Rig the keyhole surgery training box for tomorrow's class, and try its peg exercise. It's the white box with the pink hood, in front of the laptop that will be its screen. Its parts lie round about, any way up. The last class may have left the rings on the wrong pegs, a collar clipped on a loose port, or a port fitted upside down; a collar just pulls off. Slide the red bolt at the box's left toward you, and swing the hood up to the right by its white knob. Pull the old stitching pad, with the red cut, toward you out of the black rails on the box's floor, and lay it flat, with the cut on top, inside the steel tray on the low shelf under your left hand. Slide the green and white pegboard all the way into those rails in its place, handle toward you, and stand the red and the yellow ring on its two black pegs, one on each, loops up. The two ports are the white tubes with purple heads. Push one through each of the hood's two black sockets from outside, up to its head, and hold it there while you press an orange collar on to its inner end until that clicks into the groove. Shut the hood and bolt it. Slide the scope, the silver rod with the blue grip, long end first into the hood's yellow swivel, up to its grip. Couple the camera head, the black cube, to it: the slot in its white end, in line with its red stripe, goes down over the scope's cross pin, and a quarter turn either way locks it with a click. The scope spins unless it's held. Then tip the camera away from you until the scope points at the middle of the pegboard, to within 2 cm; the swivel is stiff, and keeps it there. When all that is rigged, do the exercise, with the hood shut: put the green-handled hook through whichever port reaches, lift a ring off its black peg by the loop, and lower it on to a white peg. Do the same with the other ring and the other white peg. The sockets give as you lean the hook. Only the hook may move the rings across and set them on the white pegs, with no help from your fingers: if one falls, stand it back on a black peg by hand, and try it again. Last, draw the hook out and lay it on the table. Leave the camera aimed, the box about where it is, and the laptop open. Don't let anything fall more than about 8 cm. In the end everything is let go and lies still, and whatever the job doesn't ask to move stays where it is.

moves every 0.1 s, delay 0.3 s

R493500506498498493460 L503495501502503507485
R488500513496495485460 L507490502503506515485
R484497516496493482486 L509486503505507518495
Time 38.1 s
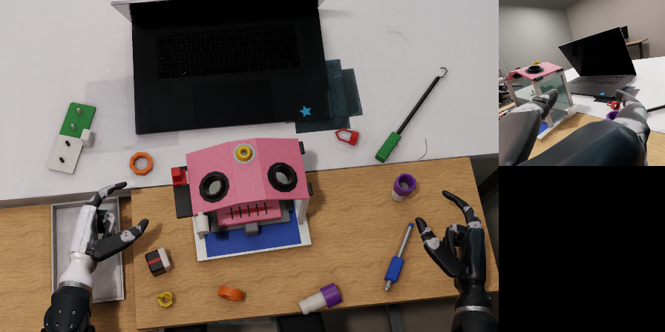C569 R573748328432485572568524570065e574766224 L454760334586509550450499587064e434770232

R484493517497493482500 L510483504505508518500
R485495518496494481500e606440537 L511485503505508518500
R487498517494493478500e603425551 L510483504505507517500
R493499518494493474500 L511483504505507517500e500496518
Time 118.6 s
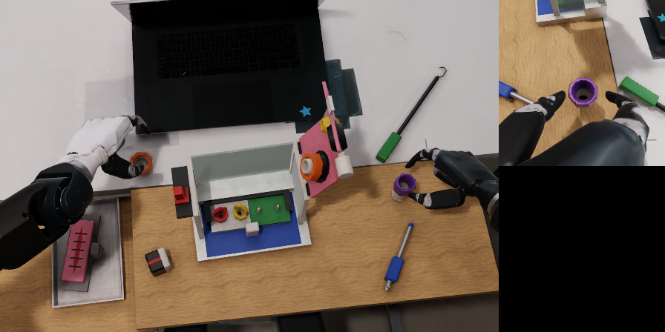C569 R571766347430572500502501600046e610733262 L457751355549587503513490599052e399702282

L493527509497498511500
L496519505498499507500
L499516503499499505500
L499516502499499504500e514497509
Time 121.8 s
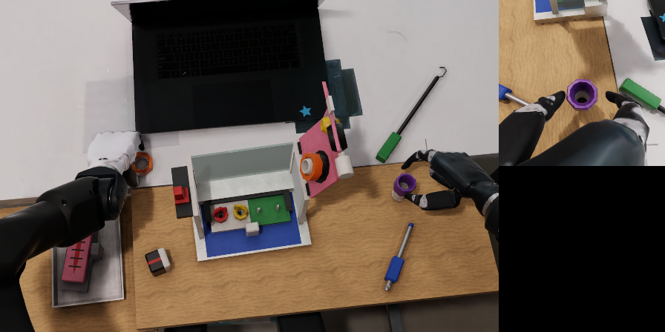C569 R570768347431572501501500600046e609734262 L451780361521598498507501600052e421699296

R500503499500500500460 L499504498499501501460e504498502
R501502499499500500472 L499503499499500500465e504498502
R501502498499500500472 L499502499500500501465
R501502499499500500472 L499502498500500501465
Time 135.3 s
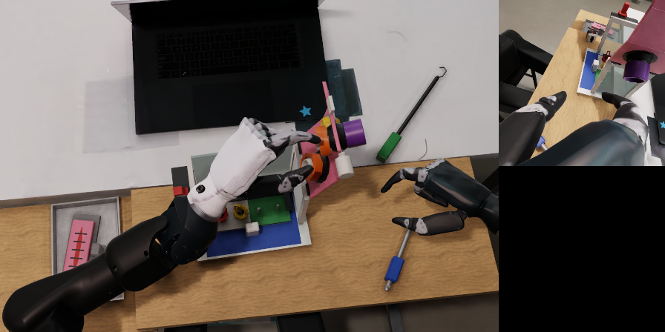C569 R555739326417552483468480593040e613736254 L522708334598519510513410542041e429736286

R505521490507493483500 L502495497515496513500
R505522489507493483500 L503495498514496513500
R504522489508492483500 L503494497514495512500
R504522489507492484500e515482496 L502494497514493512500
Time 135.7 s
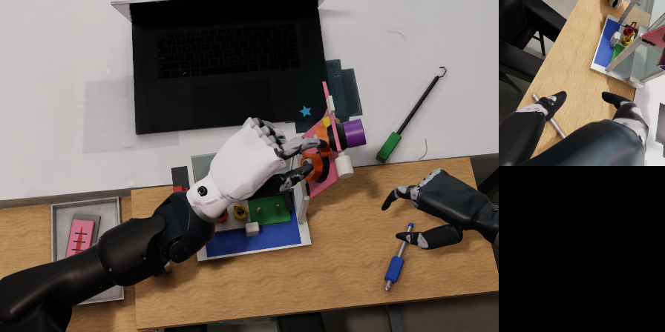C569 R557748323434573484456478587040e614735253 L523706333592534522528407524041e426729288

R505522488506491483500 L503495497513493512500
R508521489506490482500 L503494496513493512500
R507519490506489483500e515468508 L503494496513493512500e502493504
R507519491505488483500 L503493496513493511500e504497503
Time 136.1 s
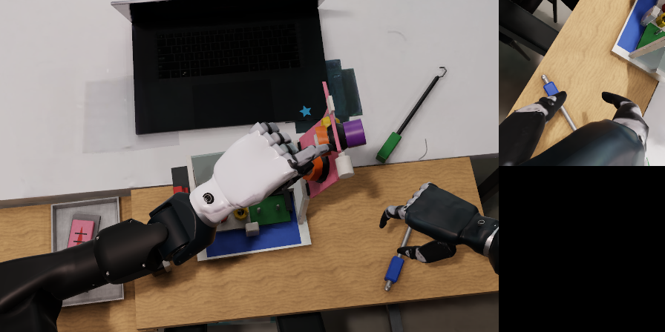C569 R559758319454588487442482580040e618731252 L524705333582544537543410510041e425724291

R507519492504488483500 L503493497513492510500
R505517493505488484500 L504494495513493511500
R502520494504490487500 L505494494513494511500e508498503
R500521496503492490500 L504494495511494509500e509505501
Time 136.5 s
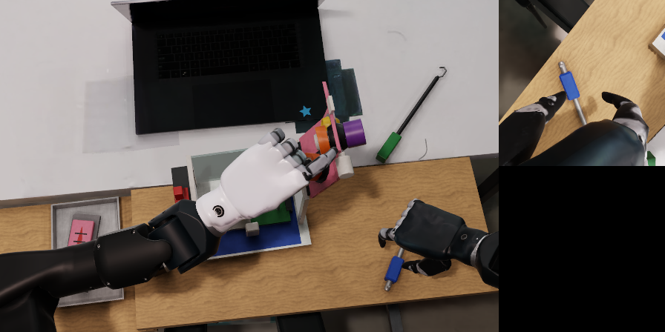C569 R561767314479597489428492569040e622721254 L524704332568548555558419499041e425720292

R499518496502494494500 L504496495507496505500
R497509498500497498500e500490508 L505498495508495506500
R498503499e502485509 L504497497511492509500
R501498502 L506495494513491510500e516507502
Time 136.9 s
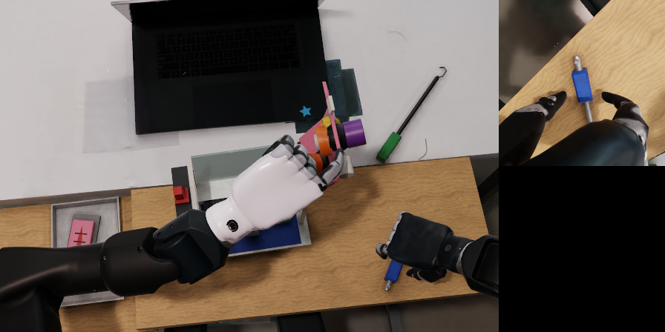C569 R564775312498600493419502559040e622719257 L525702331555546569570429492041e427719294

R502497503 L507494494513491509500e520514500
R501498502 L507497493511491507500
Re502485507 L506499494511490507500
Re502482508 L508498492512490508500e522511500
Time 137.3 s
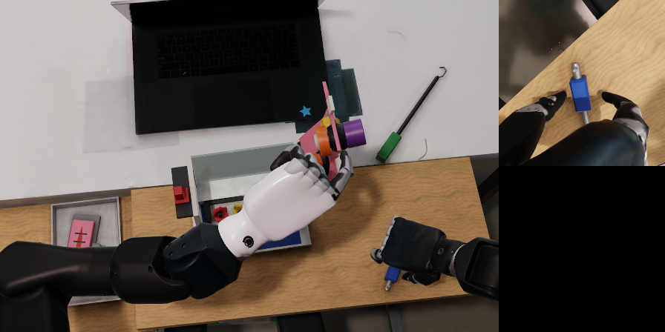C569 R563777312499600493418503557040e622716259 L526700330539539583580441491041e431718295

R503498502 L509496491512491509500e524513499
R500498502 L508498493511491508500
L506499496511490508500
R500501498e501485507 L508503497509493507500
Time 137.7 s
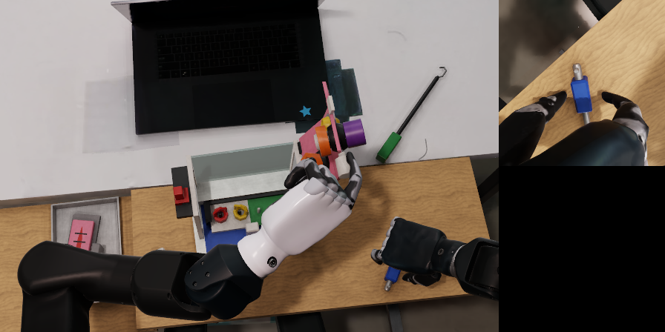C569 R563777312499600492418504557040e623713261 L527699329520527594588453495041e439721296

Re501483508 L509505497506496505500
R502499502 L507507499505495504500
R500499502 L506505499504497503500
L505504499
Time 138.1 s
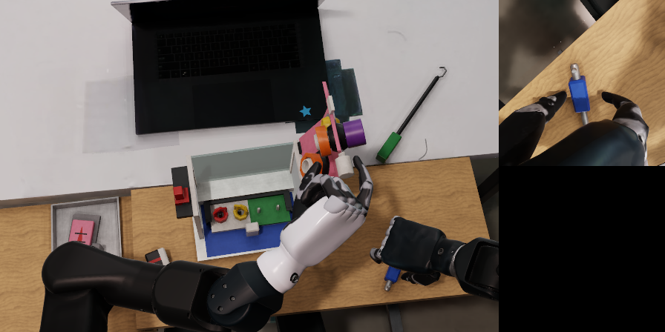C569 R562777311498600492418503557040e623711262 L529699327506514599592462500041e445723296

Re500492504 L502502500
Re500492504
hold
hold
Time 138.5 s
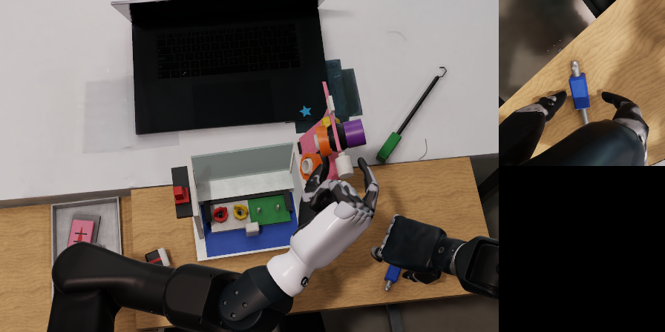C569 R562777312499600493418503557040e623709263 L530700327502510599593464502041e448724296

hold
hold
hold
hold
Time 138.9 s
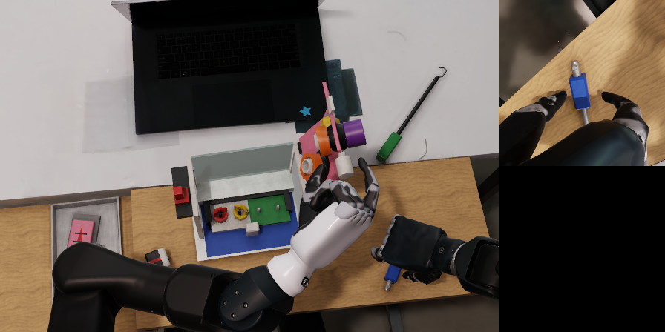C569 R563777312499600493418503557040e623707264 L531700327502510599593465502041e448724296

hold
R502505500 L502503501
R505511500 L505507502
R504515499 L505511502
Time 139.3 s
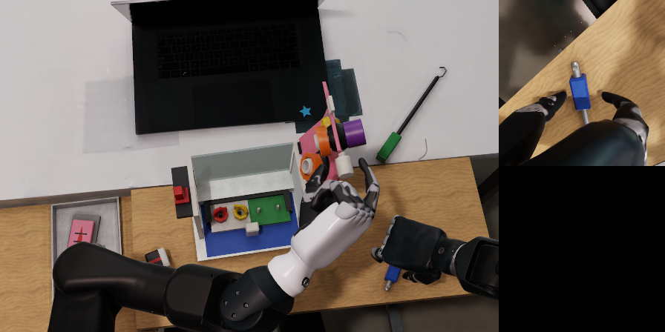C569 R563777312499600493418503557040e623707264 L531700327502510599594465502041e448724295

R502518497 L504512503
R499512496499500499463e497500505 L502507502499500499477
R499507496499500499463e498497505 L500503501499500499477
R499501499500499499486 L500500500499500499494
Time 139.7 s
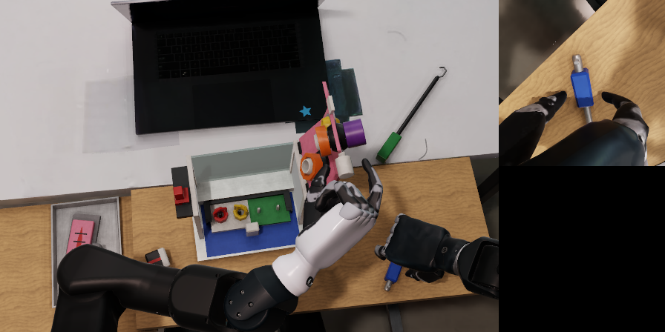C569 R564779313499600494419502558040e623707264 L532703328502509600594465501041e449725295

R499501499500499500486
R500502499499500500486
R500502499
hold
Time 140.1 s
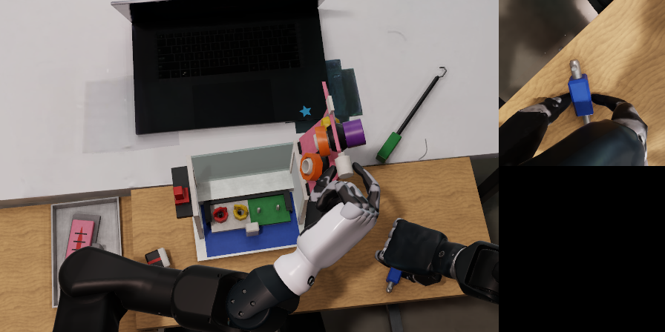C569 R564782312500600494419503558019e622707264 L533704328502510600594465502019e449726294

L489499498500500497500
L478498496501500495500
L470499495501500494500
L467501495501500494500
Re499492505 L466504495501500494500e470524482
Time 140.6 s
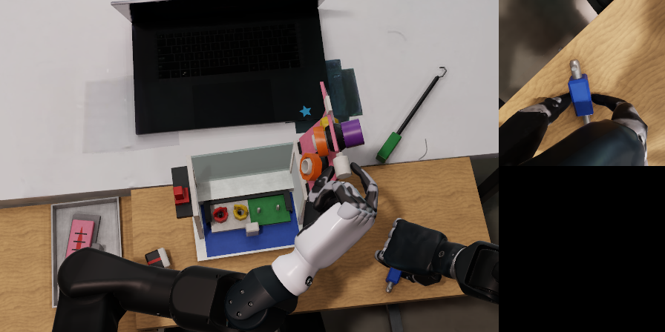C569 R564782312499600493419503558019e622707265 L531704328502510600593463502020e447727294

Re499491506 L465507495501500494500e469528477
L463511495501500493500
L463513495501500493500
L464517495501499493500
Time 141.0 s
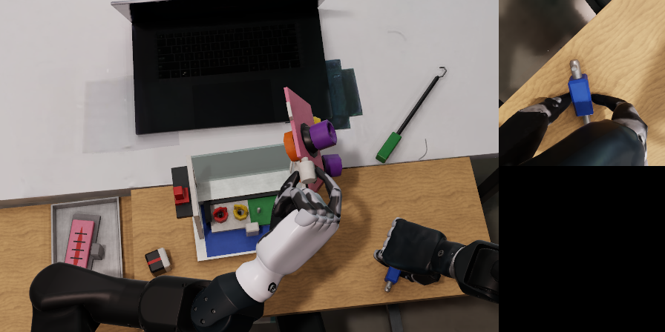C569 R564782312499600493419503558019e622707265 L519704326503508600589455501020e437733289

L465520495501499493500e474534460
Re499492505 L466524495500499494500e478537453
Re499491505 L465527495500498493500
L468530496500498493500
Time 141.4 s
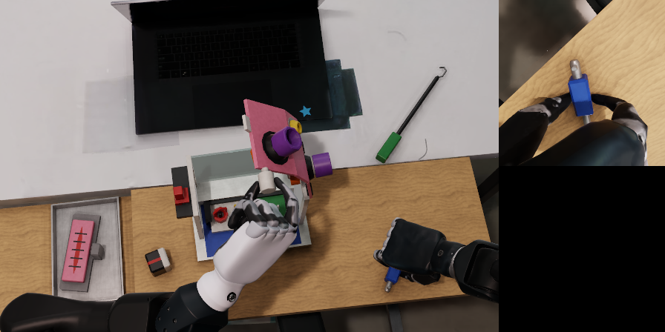C569 R564782312499600493418503558019e622706266 L506709324504506600584446499020e426741280

L471532496500499493500
L475533496500499494500e496527453
L477535497500499494500e507534445
L479537498499498493500
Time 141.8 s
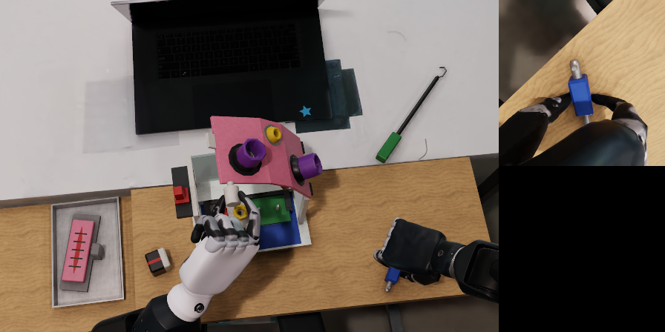C569 R564782312499600493418503558020e622704267 L495718323505504600578437499020e419752264

L483536498499498493500
Re498493505 L489524499498498495500e518519467
Re498492505 L492521499498498496500
L493520499499499496500
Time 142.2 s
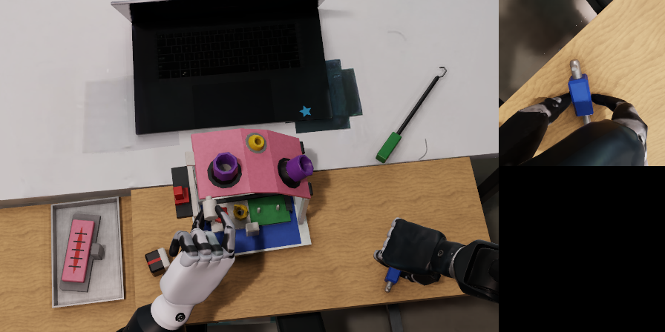C569 R564782312499600493418503558020e621703268 L487730322505501600572431496020e421762247

L494520499500499496500
L495514500e517509482
L496512500
L496511500499499498500
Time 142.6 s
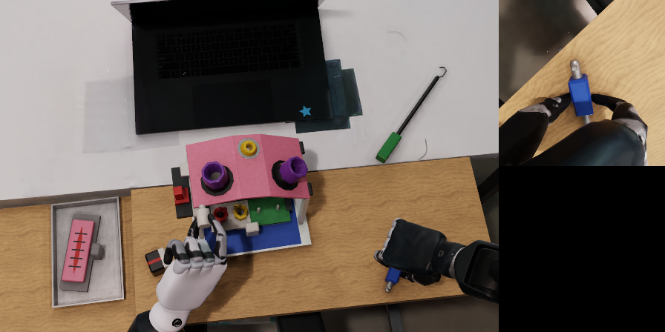C569 R564782312499600493419503558020e621702269 L485738321505501600568427497020e427767238

L497510499e515506487
L497509500500500498500e519506486
L497510500
Re498494504 L497510500499499498500
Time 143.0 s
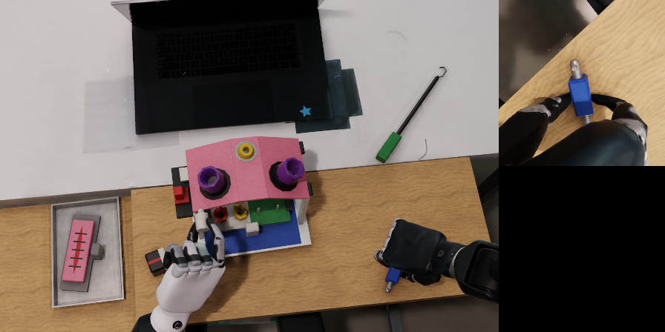C569 R564782312499600493418503558020e621702269 L484742321504500600566425497020e432770234

Re498494505 L498508500
L498505500500499499521e513503491
L498503499500500500521e511503492
L498503500499500500509
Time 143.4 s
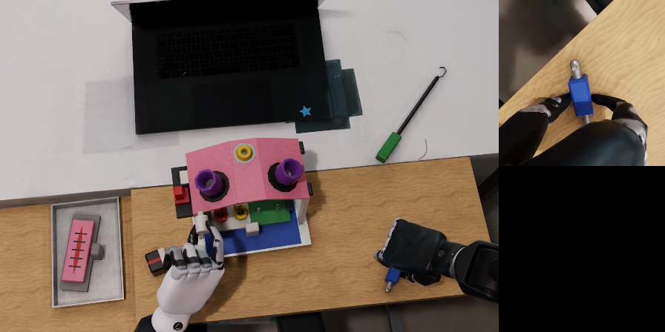C569 R564782312499600493419503558020e621701269 L484745321504500600564423497020e437771231

L499502500
hold
hold
hold
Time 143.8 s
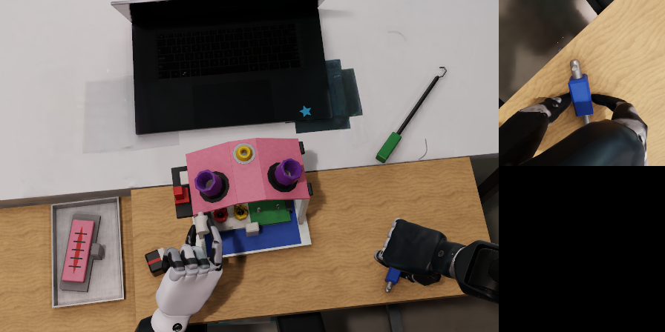C569 R564782312499600493418503558020e621700270 L483746321504500600563423497031e440772229

hold
hold
hold
L492493496
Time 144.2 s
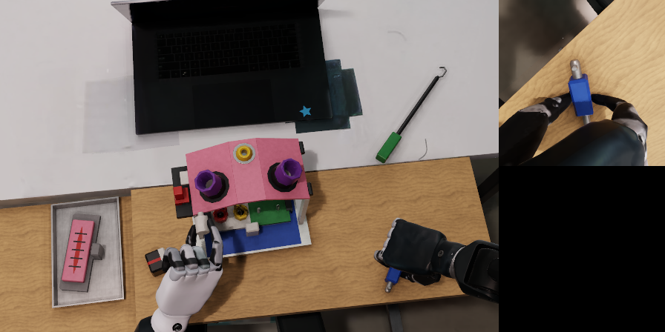C569 R564782312499600493418504558020e621700270 L483746321504500600564423497031e439772229

L484487493
L481487496500504504500e484498493
L483491501499508508500e477495501
L486493508499510510473
L491496511500513513473
L494495514501515514492
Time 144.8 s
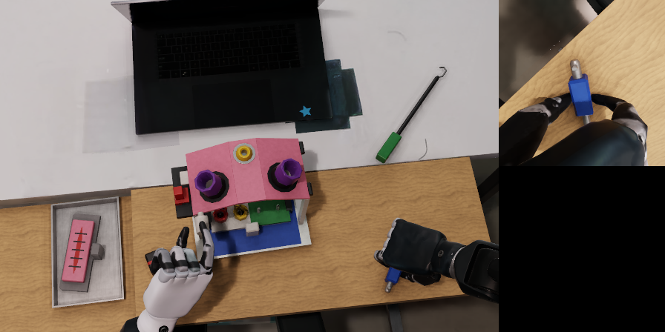C569 R564782312499600493419504558020e621700270 L479743319510501600567426495031e434771228

L495496515500514514505
L495497517500513513500
L496497518500512512500
L496497521501506507500
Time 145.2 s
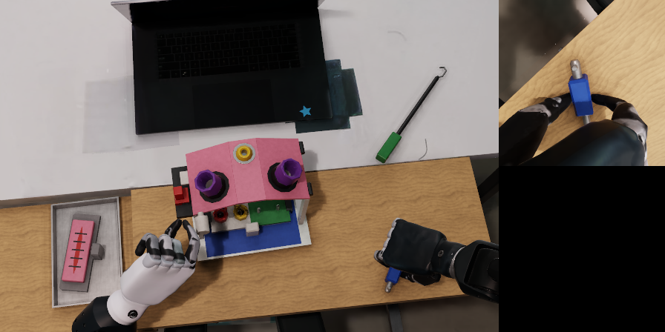C569 R564782312499600493419504558020e621700270 L476742323527506596576438482005e421766235

L497495520501502502500
L500496513
L500497510
L500497511
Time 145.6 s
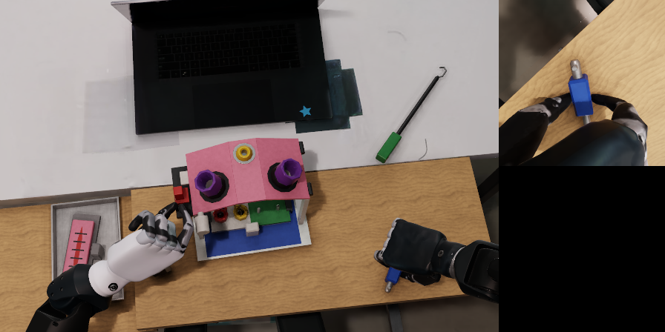C569 R564782312499600493419503558020e621700270 L474742329538511592581448472005e413759246

L500497511
L500497510
L500497508
L500497509
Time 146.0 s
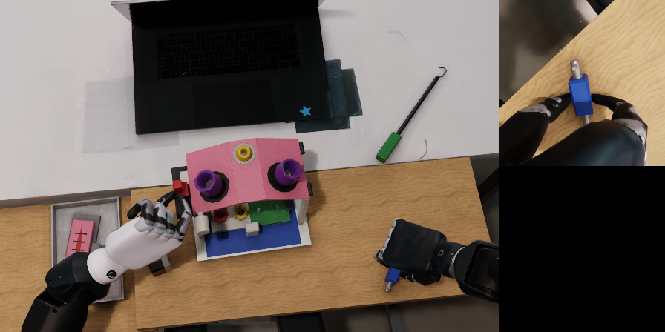C569 R564782312499600493419503558020e621700270 L474742333538511592581448472005e414758250

L501497509
L501498508
L501498505
L501497502
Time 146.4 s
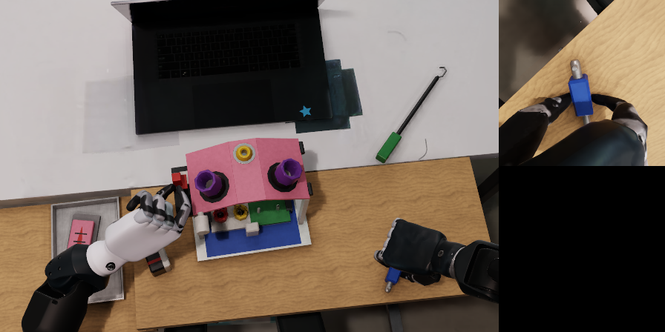C569 R564782312499600493419503558020e621700270 L473742336538511592581448472005e414757252

L501497501
L501498501
L501498501
L502497501
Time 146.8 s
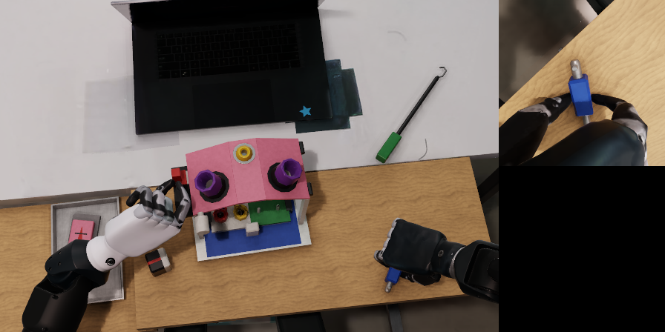C569 R564782312499600493419503558020e621700270 L473742338538511592581448472005e415757254

L501498501
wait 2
L501495491
L502490482
L500493478498496496500
L496502479494492492500
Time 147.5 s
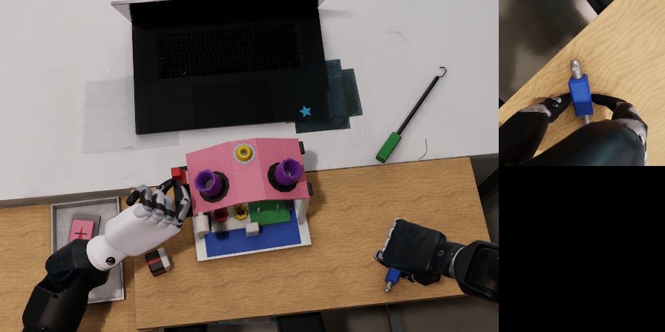C569 R564782312499600493419503558020e621700270 L473741337539511592580448472005e415757253

L495508482492490488540
L495510485491489486540
L494511488491488485527
L494511489491488485513
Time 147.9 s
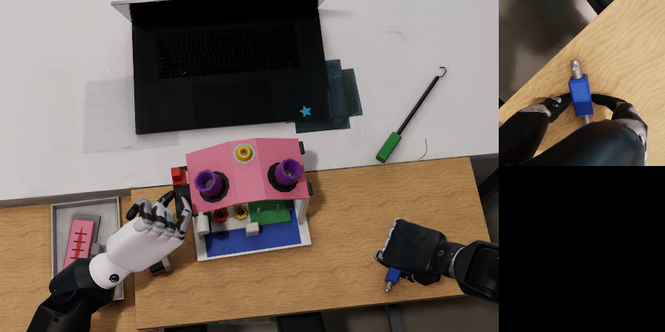C569 R564782312499600493419503558020e621700270 L474738331533512594578441480014e415760246

L494512490491488485507
L495512489491488486500
L495512490489489486500
L495512490488490485500
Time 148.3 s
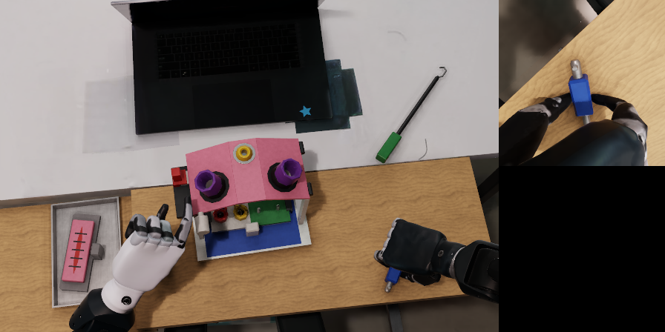C569 R564782312499600493419503558020e621700270 L472741327521518596566425499047e424767234

L494511491488491485500
L494512491488492485500
L494512492488492485500
L494512492487492485500
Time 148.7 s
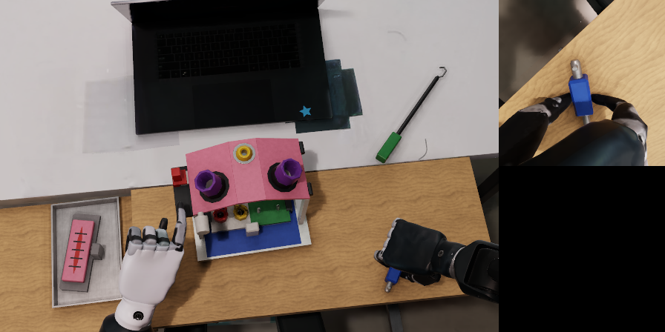C569 R564782312499600493419503558020e621700270 L471745324512529595549415520047e434771225

L495512492487493485500e521502485
L494511493488493485500
L495512493487494486500
L495512493487495485500
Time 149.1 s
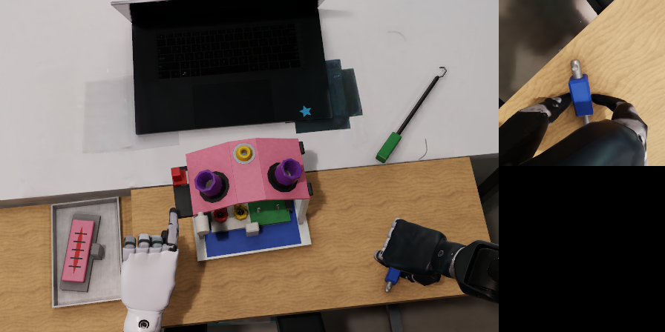C569 R564782312499600493419503558020e621700270 L470750322511543590527412539047e444773219

L494511494487496485500
L494511494487497485500
L494511494487498485500
L494511494487498485500
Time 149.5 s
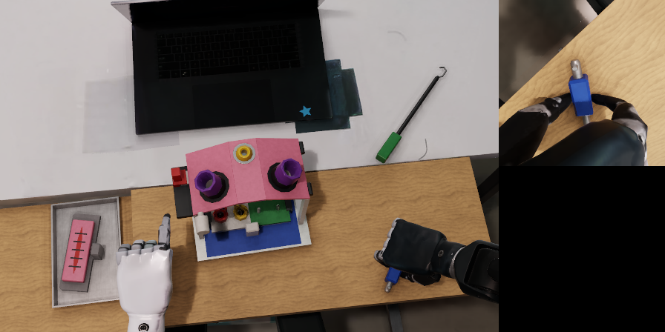C569 R564782312499600493419503558020e621700270 L469754320516557581506418556047e451773215

L493511495487498486500e514499498
L494511495487498485500
L494511495487499485500
L494510495487500485500
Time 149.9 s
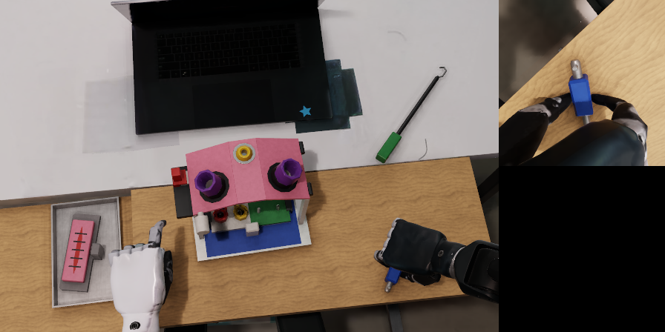C569 R564782312499600493419503558020e621700270 L468759318528566569489431571047e455773215

L492509496489501486500
L493509497490503485500
L492511497489503485500e500500508
L489511497489503487500e501500509
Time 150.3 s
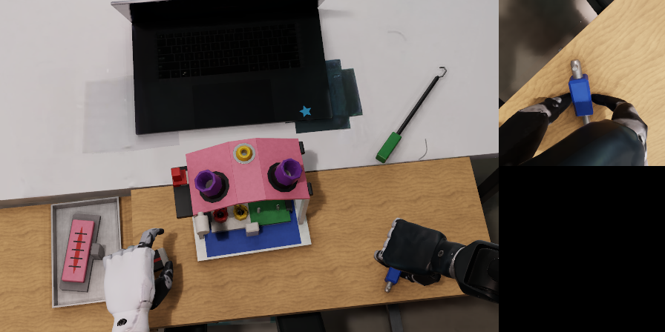C569 R564782312499600493419503558020e621700270 L467764316545570555477450583047e458773216

L490510498489503486500
L492511499490504486500
L491508500494502492500
L490508500496500497500e504500504
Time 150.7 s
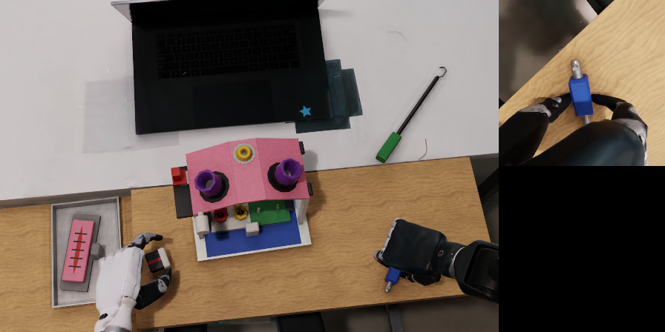C569 R564782312499600493419503558020e621700270 L466767314564566540473469591047e458773219

L494509499496500497500e508499503
L496509500497500496500
L497509500497501497500
L495509499497501497500
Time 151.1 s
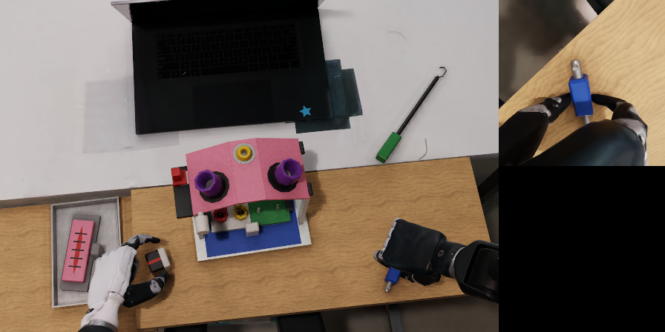C569 R564782312499600493419503558020e621700270 L464770314572561533474480594047e456773221

L495508499497501497500
L495506499e501500500
L496503499e503500500
L497501500
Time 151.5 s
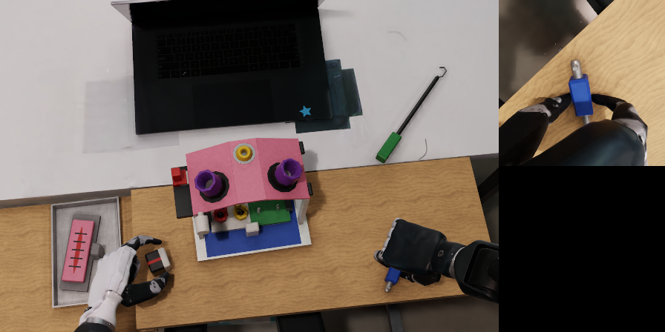C569 R564782312499600493419503558020e621700270 L464773314577557529474485596047e457773222

L498502500
L498502499
L498503499
L498502499
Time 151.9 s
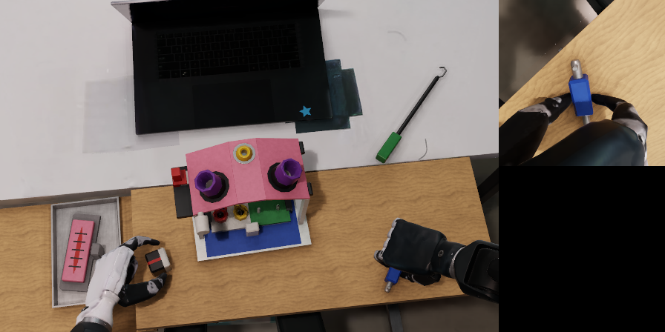C569 R564782312499600493419503558020e621700270 L463774314577557529475486596047e457773222

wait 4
L499505500
L498508500
L497510499
L498506499
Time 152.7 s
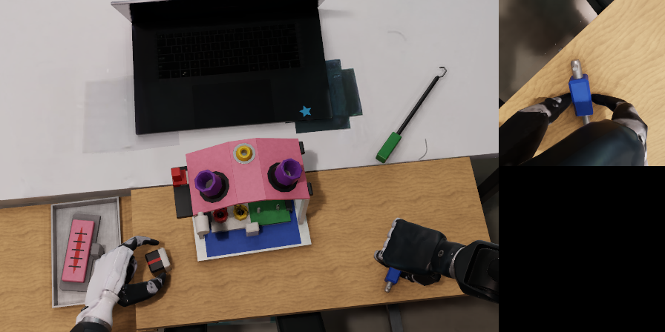C569 R564782312499600493419503558019e621700270 L463774314577558529475486596047e457773222

L498506499
L498506500
L497508500
L497507500
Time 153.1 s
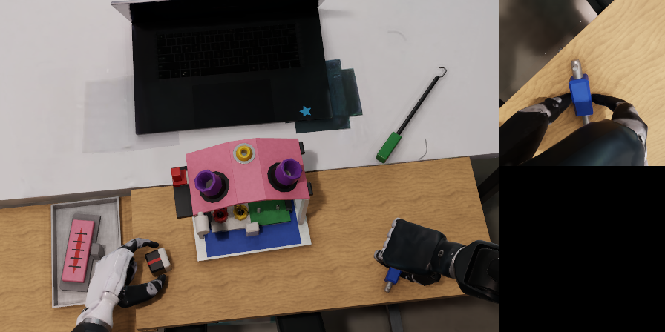C569 R564782312499600493419503558019e621700270 L462777314577558528475486596047e457773221

L498504500500500500460
L499501499500500500460
L500500500501500500469
L500500500500500500469
